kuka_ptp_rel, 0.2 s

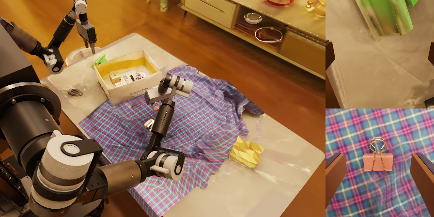R joints 146 -91 -121 -63 44 92 -39, 558 -75 60, 14 42 -90, 96 -29 1, 49. L joints -120 -89 103 -109 -14 139 -21, 480 461 132, -4 -2 -100, 0 -100 2, 74. Camera 12 -788 1014, 42 52 -75, 77 -63 0

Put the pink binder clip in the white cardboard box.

R: PTP_REL {A1 -1.05, A2 -0.33, A3 -0.76, A4 2.54, A5 -0.32, A6 -3.12, A7 -1.47}
R: GRIP(48.2)
